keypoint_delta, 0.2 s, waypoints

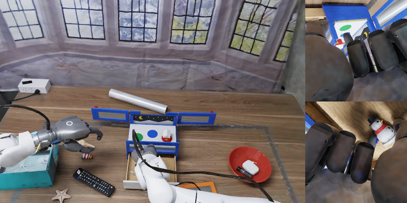R -16 882 536, 17 99 0, -2 1 -100, 31, tips -49 -140 236, -45 -181 236, -17 -140 136, 2 -141 135, 18 -144 125. L -189 767 577, 34 91 23, 44 -37 81, 32, tips -61 144 228, -59 184 227, -28 144 137, -6 148 132, 11 151 128. Camera 918, 2 69 72, 100 -3 0

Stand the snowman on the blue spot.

R506499501488503505488502496t500500500i500500500 L500500500503498504498501497t500500500i500499500m500500500l500500500
